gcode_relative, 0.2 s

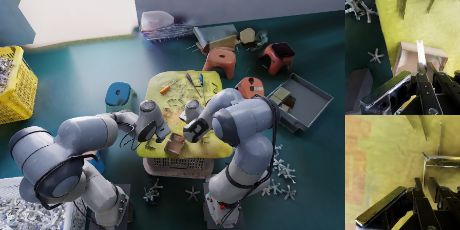R 375 -188 17, -2 -15 -99, -99 -11 4, 18. L 300 18 158, 5 -15 -99, 98 -17 8, 10. Camera -190 -26 1188, 52 -1 -85, -2 -100 0

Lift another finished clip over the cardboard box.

T1 G91 G1 X0.1 Y-0.9 Z1.7 A0.0 B0.0 C0.0 S0.0
T2 G91 G1 X0.0 Y0.0 Z0.0 A0.0 B0.0 C0.0 S7.0
